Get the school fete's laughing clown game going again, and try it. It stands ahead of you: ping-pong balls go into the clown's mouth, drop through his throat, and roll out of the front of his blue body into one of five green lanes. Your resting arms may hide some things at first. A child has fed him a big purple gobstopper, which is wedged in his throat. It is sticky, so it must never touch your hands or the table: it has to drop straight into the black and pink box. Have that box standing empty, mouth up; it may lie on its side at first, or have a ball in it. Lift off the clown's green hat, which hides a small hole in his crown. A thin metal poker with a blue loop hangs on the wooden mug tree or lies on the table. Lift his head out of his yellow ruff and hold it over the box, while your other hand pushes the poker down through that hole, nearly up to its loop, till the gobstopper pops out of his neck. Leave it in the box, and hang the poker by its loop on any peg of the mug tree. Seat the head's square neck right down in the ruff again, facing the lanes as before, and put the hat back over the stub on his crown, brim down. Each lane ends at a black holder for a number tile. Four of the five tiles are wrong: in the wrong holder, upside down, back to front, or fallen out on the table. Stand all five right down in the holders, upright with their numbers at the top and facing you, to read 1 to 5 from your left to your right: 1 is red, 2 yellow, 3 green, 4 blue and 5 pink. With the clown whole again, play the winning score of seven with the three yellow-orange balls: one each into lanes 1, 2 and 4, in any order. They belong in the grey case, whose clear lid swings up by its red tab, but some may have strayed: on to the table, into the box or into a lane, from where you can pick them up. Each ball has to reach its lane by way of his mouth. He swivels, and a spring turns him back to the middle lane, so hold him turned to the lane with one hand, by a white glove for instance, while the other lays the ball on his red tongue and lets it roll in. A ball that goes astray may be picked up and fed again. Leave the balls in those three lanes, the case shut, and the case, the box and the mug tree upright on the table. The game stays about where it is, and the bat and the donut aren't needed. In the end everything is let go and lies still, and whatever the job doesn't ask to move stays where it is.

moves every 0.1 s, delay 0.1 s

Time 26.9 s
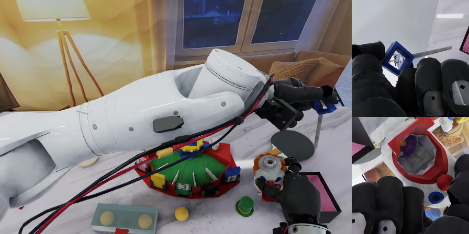C544 R567634325464555575416516448068e583605196 L567575334599499483512575565032e438570299

R563505503501503492490
R551503509501503493490 L503513499500499499490
R538500510501502494490 L506525498500498499490
R519498507501500497490 L508534497
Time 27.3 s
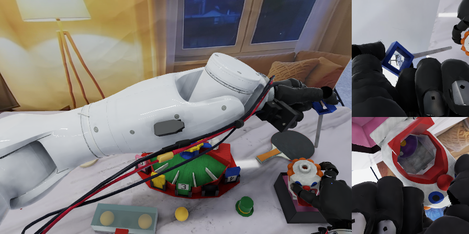C544 R587637327471558576416523451068e588600194 L568579334599498485512574566032e438572298

R507496504 L509531498
R500496502 L505519499
R500496501 L502508499
R500496501
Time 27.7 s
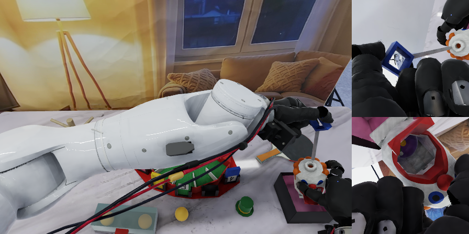C544 R589637327472558576416524451068e589600195 L570587334599498485511575566032e440575297

R500496502
R500497501
R500497501
R500498501
hold
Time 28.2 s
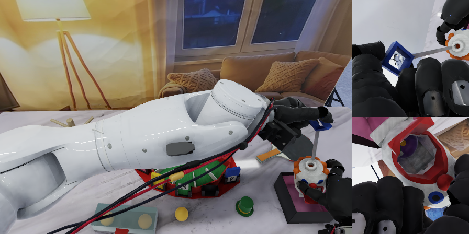C544 R589636327472558577416524451068e589600195 L570587334599498485511575565032e440575297

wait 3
L498502499501499499490
L497504498501499498490
L495507497501500498490
L495508498
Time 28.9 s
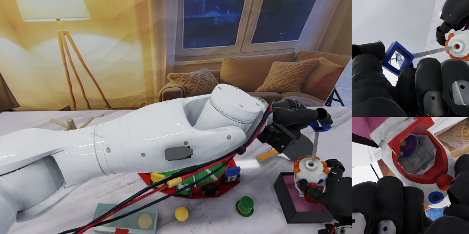C544 R589636328472558577416525451068e589600195 L569588333599496486513573567032e439577296

L495508498501500498490
L497504498
L498504498
hold
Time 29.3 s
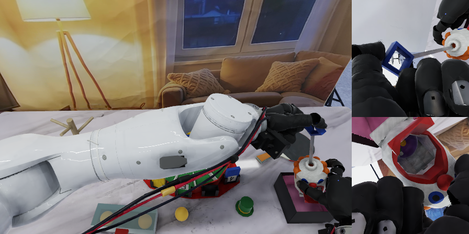C544 R589636328472558577416525451068e589600195 L568590333599494486514573567032e437578296

L500502499
L500503499
L501505500
L502507500
L502508500
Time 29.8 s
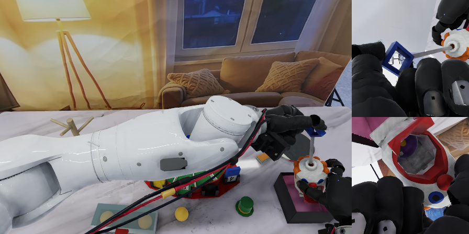C544 R589636328472558577416525451068e589600195 L569591333599494486514572568032e437579295

L502508499
L501505500
L501503500
hold
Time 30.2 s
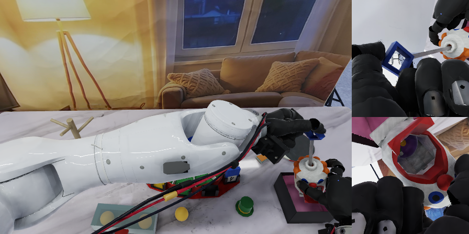C544 R589636328472558577416525451068e589600195 L569593333599494486514573567032e438579295

hold
L503510500
L507520500
L509529499
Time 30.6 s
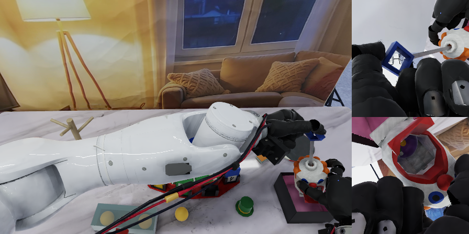C544 R589636328472558577416525451068e589600195 L571597333599494486515572568032e440581295

L510531499
L510530500
L510529500
L507522500
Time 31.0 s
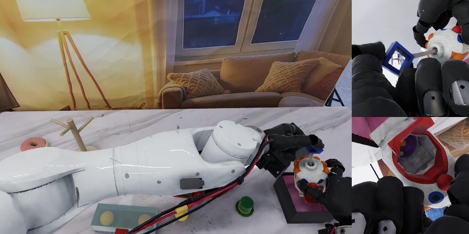C544 R589636328472558577416525451068e589600195 L575608333599494486515572568032e444584293

L504516500
L503511501
L503510500
L503510500
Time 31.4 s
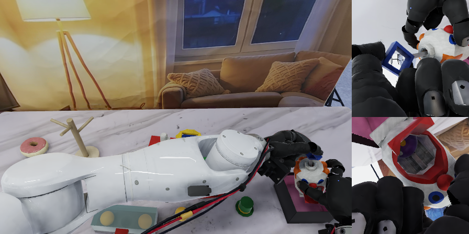C544 R589636327472558577416524451068e589600195 L576612333599493486515572568032e447585292

L503512500
L503512500
L502512499
L501508499
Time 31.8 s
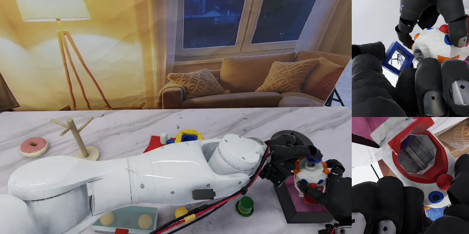C544 R589636328472557577416525451068e589600195 L578616333599494486514572567032e448586291

L501503499
hold
hold
hold
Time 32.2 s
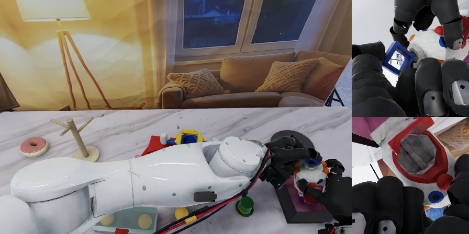C544 R589636328472557577416525451068e589600195 L578617333599494486514573567032e448586291

hold
L495489500
L491477500
L488464501
L487459500
L487457500
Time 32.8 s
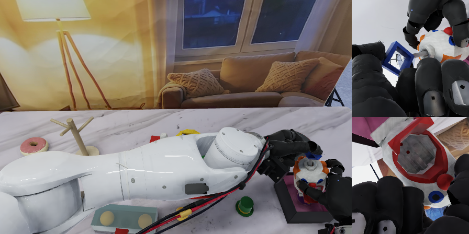C544 R589636328472557577416525451068e589600195 L574607333599495486514573567032e443583293

L486457500
L485455500
L484453500e486493503
L470457509500496501490e478495501
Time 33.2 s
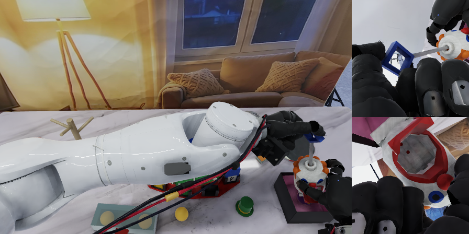C544 R589636328472557577416525451068e589600195 L568590332599495485513573567032e435579295

L456462517498492502490
R495489502500499503490 L446468524497490503490
R491478505500499506490 L444469525497490503490
R475469514500497508490 L442472526497490504490
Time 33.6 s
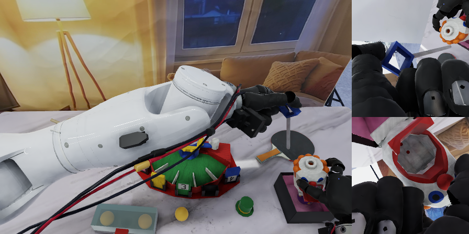C544 R587632329469556577415521451068e589601197 L548578340600500498501577563032e424576294

R462467522499496510490 L441473525497489504490
R448476531500496510490 L439476522497488504490
R441487535501496509490 L437480519497488504490e460476491
R437496536501496510490 L435486516497488504490e456472487
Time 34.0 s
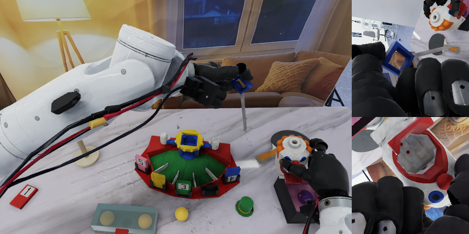C544 R570624339459554574416509447068e586607205 L524571349599506514487582556032e410572291

R438497537501497510490 L433491514497488506490
R438497537500497509490 L433495510496488506490
R438497537500496509490 L433494510497487505490
R438497536500497507490 L433495509497487505490e463474473
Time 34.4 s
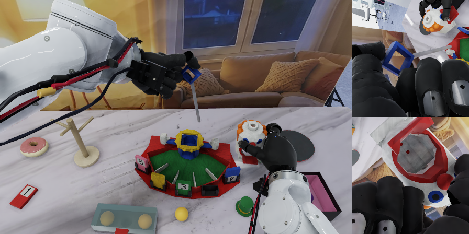C544 R546624353450548572417498444068e575617222 L497569354594515530471583547032e395563283

R439497536500498506490 L433496508496488505490e465471472
R437497536500498504490 L431496510496487506490
R439497536 L432497510496487506490
R446501531 L434503508496488506490
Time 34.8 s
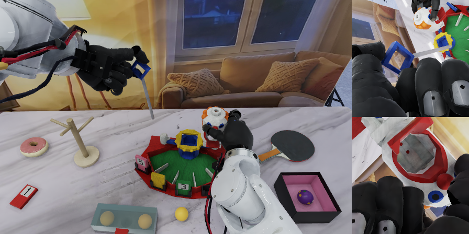C544 R520625369447546571418493443068e558621239 L467569357585526546456583534032e382555271

R455506526 L433508507496487506490e480486471
R474516514 L438522503496488505490e481490469
R489521505 L442532500496489504490
R498516500 L451545495496491504490
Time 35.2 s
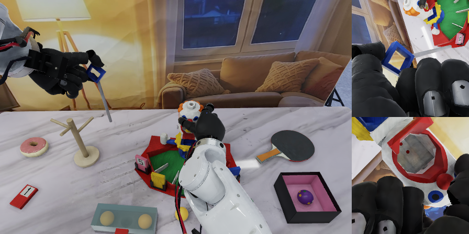C544 R511629375446545571418494442068e550620247 L445576359576533556447582523032e376553262

R499506499 L458553492496492503490
L462558489495493503490
L461558489495493503490
L462557489495493503490
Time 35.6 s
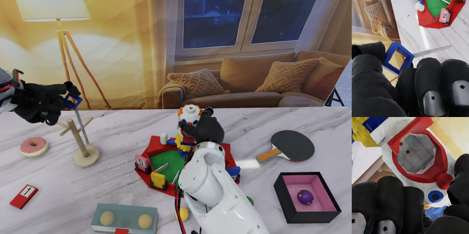C544 R512631374447546571418494443068e550620246 L426600356567540563441580513032e372555251

L461557489495493503490
L462555491496493503490
L464553492496493502490
L477539503497496501490
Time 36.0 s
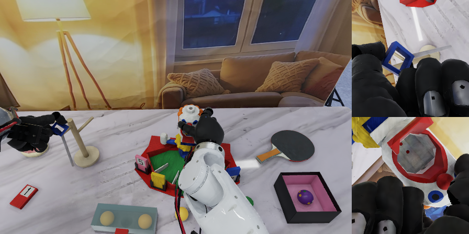C544 R511631374446546571418493443068e550620246 L414618354560544567438578505032e371557248

L487526513498498501490
L497511512
L500504503
hold
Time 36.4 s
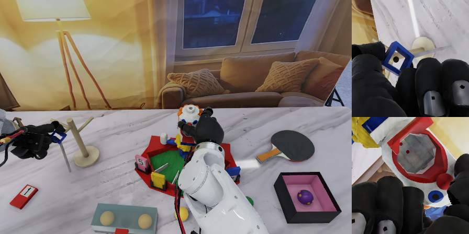C544 R511631374446546571418493443068e549620246 L410624357558546567437577502032e371559250

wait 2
R500503500
R500506500500501500490
R501510499499502500490
R500508499
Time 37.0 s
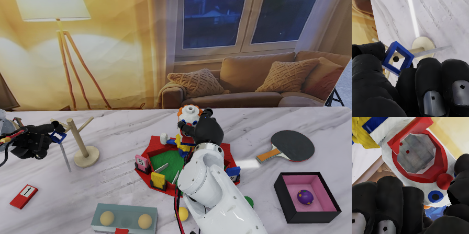C544 R511632374447545572418493443068e549620246 L410624357558546567437577502032e371559250

R500504500
R501502500
R501503500
R501504500
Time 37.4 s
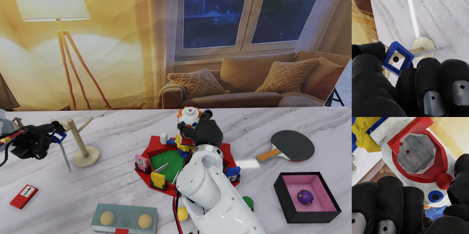C544 R511633374447546572418493444068e548620246 L410624357558546567437577502032e371559250

R501507500
R501509500
R501510500
R501510500
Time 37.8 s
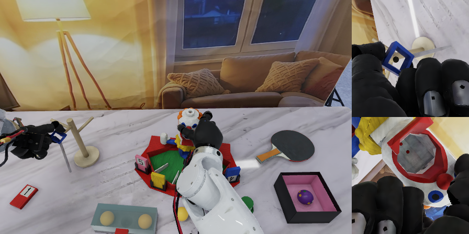C544 R511636374447545572418493444068e548620246 L410624357558546567437577502032e371559250

R500510500
R500506500
R501503500
R501502500
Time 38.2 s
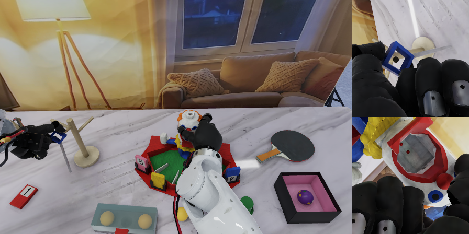C544 R511637374447545572418493444067e548620246 L410624357558546567437577502032e372559250

R501502500
R501502500
R501502500
R500502500
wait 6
L502501502
L504503504
L504503504
L501503505
L499503506
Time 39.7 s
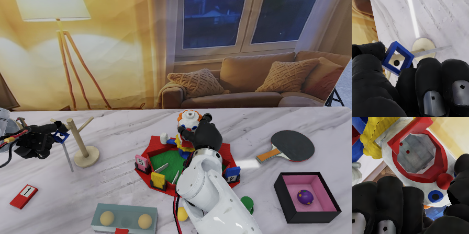C544 R511637374447545572418493444067e548620246 L411625359558546567437578502032e372559252

L500504507
L500504507
L500504507
L499504507
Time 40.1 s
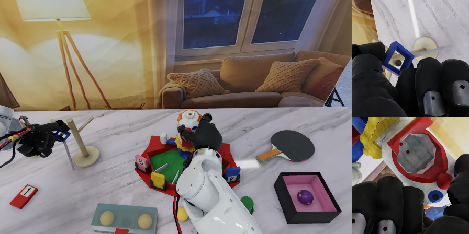C544 R511637374447545572418493444067e548620246 L411627361558546567437577502032e373560254

L500504508
L500504508
L500504507
L499503507
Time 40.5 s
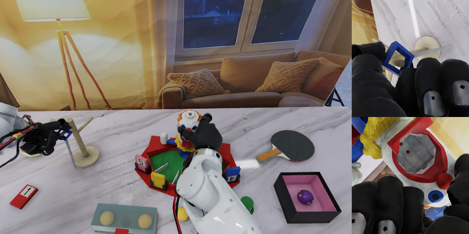C544 R511637374447545572418493444067e548620246 L411628364558546567437577502032e374561256

L499503507
L500502505
L500501502
hold
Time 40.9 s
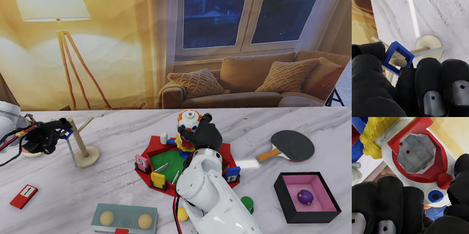C544 R511637374447545572418493444067e548620246 L411629365558546567437577502032e375562257

hold
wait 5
R501501499500500500524 L500499500500500500516
R501501499500500500524 L500499500500500500516
R500501500500501500515 L500500500500500500508
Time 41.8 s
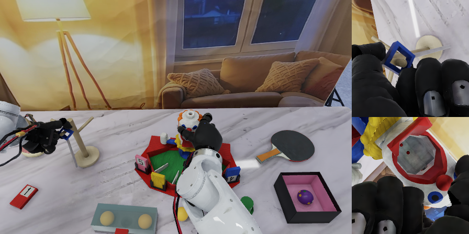C544 R511638374447546571418493444084e547620246 L411629365558546567437577502040e375562257

R500498501 L500500500
R500497500 L500500500
R500496501
R500497501
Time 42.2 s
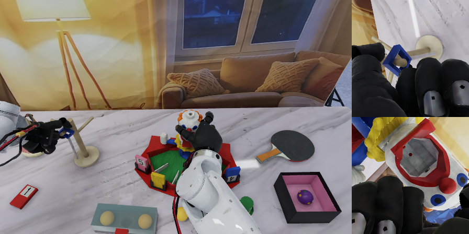C544 R511638374448546572417493444086e548620245 L411629365558546567437577502040e374562257

R505489494 L492493499
R510480487 L484486498
R520481475499497498500 L477481495
R526486465498494497500 L478481493
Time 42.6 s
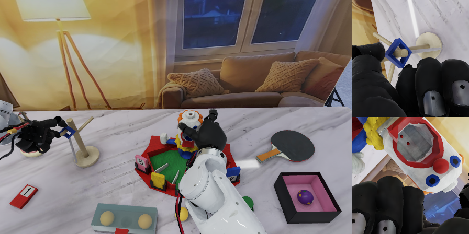C544 R515632369447547571418493443086e554621240 L406625364559546567437578502040e373560255

R534506458496491493500 L487488495
R537525455494488491500 L496495499
R539535454493487490500
R539535454493488490500
